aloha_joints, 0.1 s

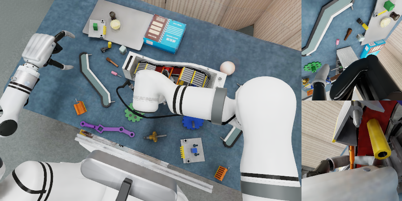R joints 99 -102 37 -77 67 77 52, 416 24 134, 92 34 -21, -2 -49 -87, 2, tips 4 103 111, -7 111 141, -14 81 85, -30 80 74, -46 82 66. L joints -8 -69 -3 -99 79 84 8, 346 371 188, 45 -56 -69, 88 16 45, 95, tips 12 70 143, 24 157 146, 22 86 74, 40 82 70, 57 84 62. Camera 138 -5 751, 24 8 -97, 33 -94 1
[-0.142, -1.203, -0.056, -1.720, 1.375, 1.460, 0.140, 1.00, 0.012, 0.070, 0.143, 0.024, 0.157, 0.146, 0.022, 0.086, 0.074, 0.040, 0.082, 0.070, 0.057, 0.084, 0.062, 1.735, -1.777, 0.642, -1.347, 1.178, 1.346, 0.914, 0.02, 0.004, 0.103, 0.111, -0.007, 0.111, 0.141, -0.014, 0.081, 0.085, -0.030, 0.080, 0.074, -0.046, 0.082, 0.066]

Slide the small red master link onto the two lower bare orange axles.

[-0.142, -1.203, -0.056, -1.720, 1.375, 1.460, 0.140, 1.00, 0.012, 0.070, 0.143, 0.024, 0.157, 0.146, 0.022, 0.086, 0.074, 0.040, 0.082, 0.070, 0.057, 0.084, 0.062, 1.735, -1.778, 0.643, -1.331, 1.179, 1.341, 0.903, 0.00, 0.004, 0.103, 0.111, -0.007, 0.111, 0.141, -0.014, 0.081, 0.085, -0.030, 0.080, 0.074, -0.046, 0.082, 0.067]
